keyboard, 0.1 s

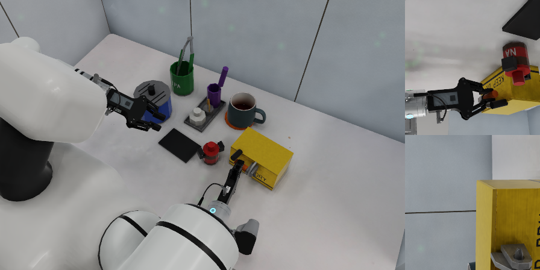R 98 763 453, 41 13 90, -6 99 -11, 16. L -110 636 503, 88 41 -24, 27 0 96, 27. Camera 835, 0 81 59, 100 0 0

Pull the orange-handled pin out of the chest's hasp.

R> d1 x16 L> x1
